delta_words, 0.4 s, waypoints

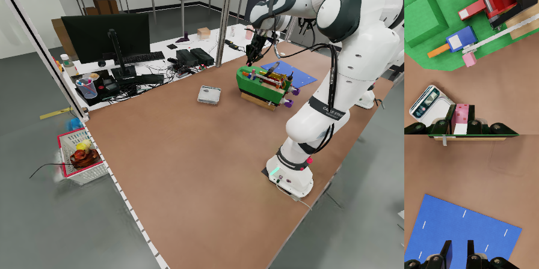R 733 372 1356, -3 100 2, -81 -4 58, 22. L 320 472 1035, -10 99 9, 49 12 -86, 17. Camera 752, 5 74 67, 100 -7 0

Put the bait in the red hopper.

R right 0 tipaway 0 close 1 L right 96 up 27 near 4 tipnear 2 cw 28 tipleft 5 close 17
